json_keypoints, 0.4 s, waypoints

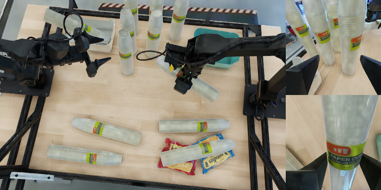R 44 -147 105, 6 2 -100, 91 -42 5, 50. L 96 169 173, 46 -80 -39, -88 -46 -11, 73. Camera -297 2 891, 31 1 -95, 9 -100 1
{"right": {"points": [36.8, -150.1, 225.1, 12.5, -132.8, 103.7, 76.0, -161.9, 107.0]}, "left": {"points": [40.1, 264.7, 219.2, 55.0, 147.9, 167.3, 136.6, 190.3, 177.9]}}

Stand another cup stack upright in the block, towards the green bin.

{"right": {"points": [35.9, -153.4, 237.2, 89.5, -125.5, 132.5, 106.0, -148.5, 138.9]}, "left": {"points": [101.7, 286.7, 242.3, 103.2, 200.5, 146.4, 190.0, 231.7, 166.2]}}
